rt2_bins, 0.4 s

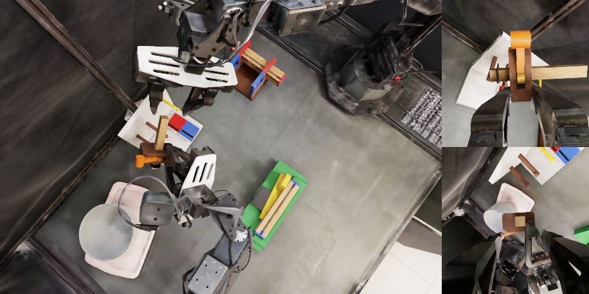R 260 -28 298, 16 51 -85, -65 -60 -48, 45. L 229 36 212, 88 -12 -46, 23 -73 64, 24. Camera 97 35 766, 12 -14 -98, -77 -64 0

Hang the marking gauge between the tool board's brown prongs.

0 130 135 118 127 128 128 81 128 128 128 128 128 128 255
